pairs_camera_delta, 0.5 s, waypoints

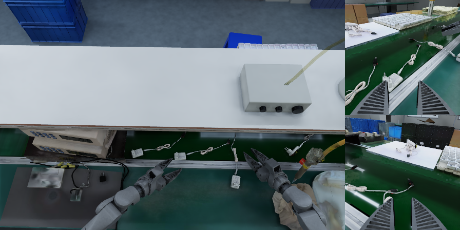R 384 190 1244, -38 -49 79, 89 -43 16, 34. L 12 249 1220, 64 -28 72, 68 65 -34, 59. Camera 1278, 0 -46 -89

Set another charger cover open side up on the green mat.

R: position x=+11 y=-68 z=+32 rotation rx=+0.6 ry=+6.9 rz=+19.8 grip=+1 | L: position x=-34 y=+4 z=+9 rotation rx=-1.1 ry=-2.7 rz=-3.4 grip=+6
